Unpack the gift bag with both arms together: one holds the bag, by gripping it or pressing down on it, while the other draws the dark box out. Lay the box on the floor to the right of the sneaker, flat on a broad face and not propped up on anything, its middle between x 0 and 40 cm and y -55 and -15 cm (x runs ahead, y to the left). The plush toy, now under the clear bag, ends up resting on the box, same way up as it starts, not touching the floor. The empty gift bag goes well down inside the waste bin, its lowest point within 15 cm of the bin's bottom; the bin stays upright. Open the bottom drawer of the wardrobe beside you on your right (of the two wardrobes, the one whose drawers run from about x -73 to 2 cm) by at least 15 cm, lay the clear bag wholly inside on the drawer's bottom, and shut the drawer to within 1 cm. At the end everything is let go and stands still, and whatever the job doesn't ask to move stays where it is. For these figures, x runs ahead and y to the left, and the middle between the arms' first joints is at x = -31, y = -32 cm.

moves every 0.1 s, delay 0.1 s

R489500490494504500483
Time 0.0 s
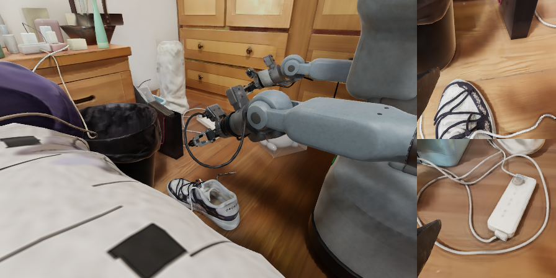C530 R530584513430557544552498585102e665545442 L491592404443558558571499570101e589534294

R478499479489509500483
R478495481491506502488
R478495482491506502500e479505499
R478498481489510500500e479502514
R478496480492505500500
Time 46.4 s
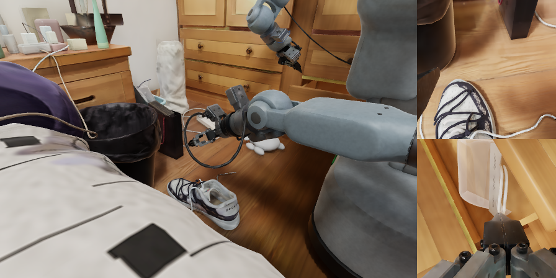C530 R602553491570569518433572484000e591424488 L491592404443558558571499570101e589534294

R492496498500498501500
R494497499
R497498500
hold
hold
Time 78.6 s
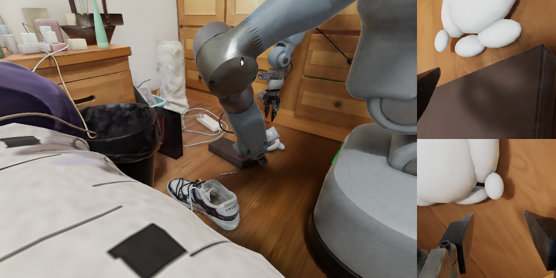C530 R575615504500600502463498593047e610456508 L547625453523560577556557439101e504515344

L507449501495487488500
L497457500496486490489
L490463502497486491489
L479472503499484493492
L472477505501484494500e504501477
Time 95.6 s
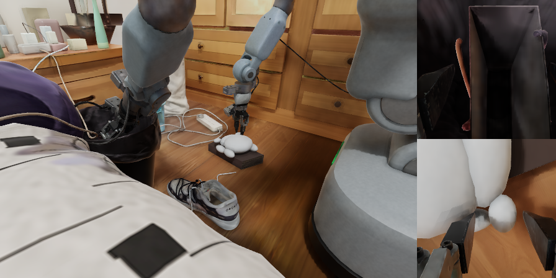C530 R534625481500600502459498591045e581471490 L421590405444574537554499584079e493480315

R502501499
hold
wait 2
R500488500 L500486500
R500477500 L501471501
R497466501 L508457504
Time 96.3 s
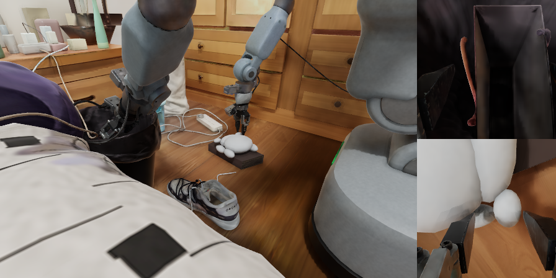C530 R535621481501600502459499591045e582467491 L421586403443574536553500585079e494478312

R498461501e511468510 L516452506
R498456500e512464509 L519450505
R497453499 L518448505
R497451499 L515446503e511491478
R498451500 L514446502e511494479
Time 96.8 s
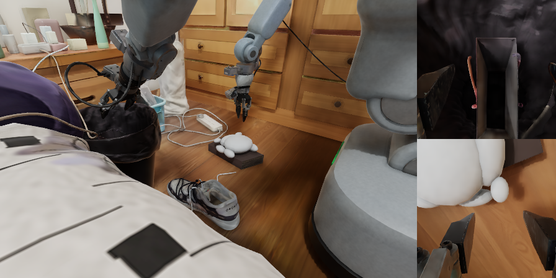C530 R535600481501600502459498591045e586452494 L428562402443574536553500585079e497470302

R499470500 L510458502
R498489500e494483491 L508473503
Re489490489 L506483502
R500499502 L505486501
R500499502 L503488501
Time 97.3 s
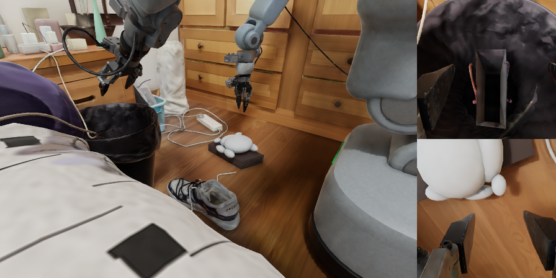C530 R535593481501600502459498591045e586443492 L431548402443574536553499585079e501468296

L503490501
L503491501
Re494494493 L503492501
Re494494493 L503491501
L503493501
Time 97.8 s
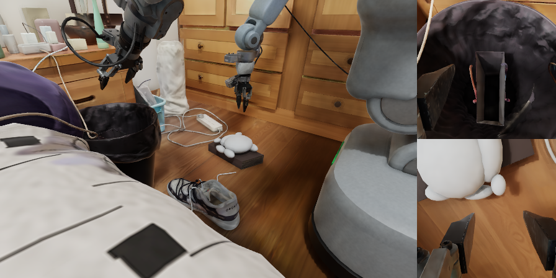C530 R535593481501600502459498591045e585442491 L432544402443574537553499585079e501467295

L502495502
L501498501
hold
hold
hold
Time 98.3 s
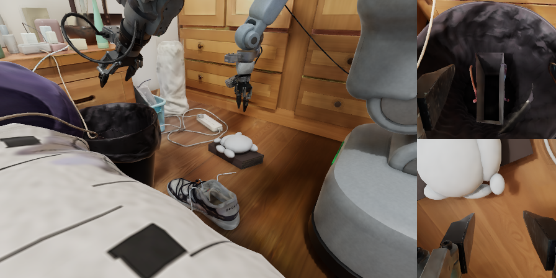C530 R535593481501600502459498591045e585441491 L432543402443574537554499584079e502467295

hold
hold
hold
hold
hold
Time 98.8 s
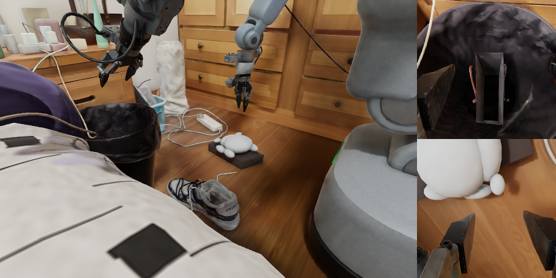C530 R535593481501600502459498591045e585441491 L432543402443574537554499584079e502467295

hold
hold
hold
hold
hold
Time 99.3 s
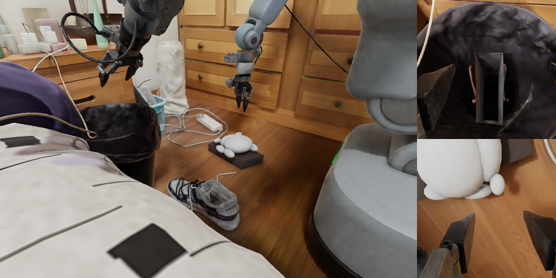C530 R535593481501600502459498591045e585441490 L432543402444574537554499584079e502467295

hold
hold
hold
hold
hold
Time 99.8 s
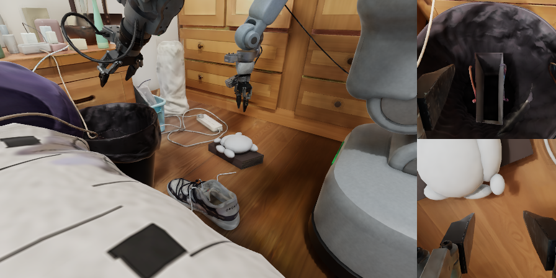C530 R535593481501600502459498591045e585441490 L432543402444574537554499584079e502467295

done
